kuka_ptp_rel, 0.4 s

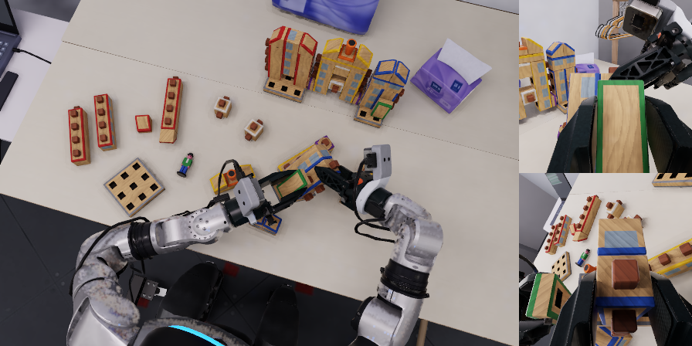R joints -63 -31 9 33 46 72 45, 384 -38 159, 28 87 -42, 56 -50 -66, 31. L joints -27 39 -41 -22 -44 4 14, 334 -1 180, 77 -63 7, -63 -77 3, 31. Camera 137 -22 857, 26 12 -96, 43 -90 0

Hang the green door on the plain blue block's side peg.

R: GRIP(0.0)
L: PTP_REL {A1 -0.21, A2 -2.22, A3 -0.96, A4 4.09, A5 1.80, A6 -2.10, A7 -1.40}
L: GRIP(0.0)
